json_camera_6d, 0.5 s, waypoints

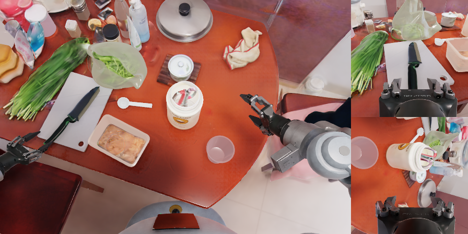R 205 -30 804, -39 -38 84, -45 -71 -54, 80. L -466 73 983, 48 -46 75, 82 53 -19, 61. Camera 1020, 0 -34 -94
{"right": {"position": [0.205, -0.030, 0.804], "rotation": [-0.800, 0.590, -0.109, -0.453, -0.713, -0.536], "gripper": 0.080}, "left": {"position": [-0.466, 0.073, 0.983], "rotation": [0.309, -0.706, -0.637, 0.823, 0.535, -0.194], "gripper": 0.061}}

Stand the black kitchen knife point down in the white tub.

{"right": {"position": [0.263, -0.025, 0.801], "rotation": [-0.912, 0.274, -0.305, -0.099, -0.869, -0.484], "gripper": 0.090}, "left": {"position": [-0.466, 0.073, 0.983], "rotation": [0.308, -0.706, -0.637, 0.823, 0.533, -0.193], "gripper": 0.060}}
